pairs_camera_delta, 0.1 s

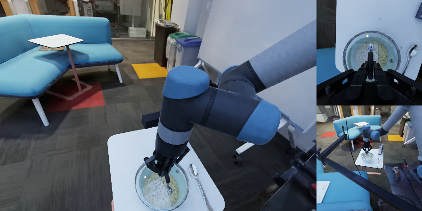R 17 185 441, -12 80 59, 88 -19 44, 12. Camera 543, 11 -80 -59

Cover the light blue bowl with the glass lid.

position x=+2 y=+4 z=+2 rotation rx=-0.3 ry=+0.3 rz=-0.4 grip=-12
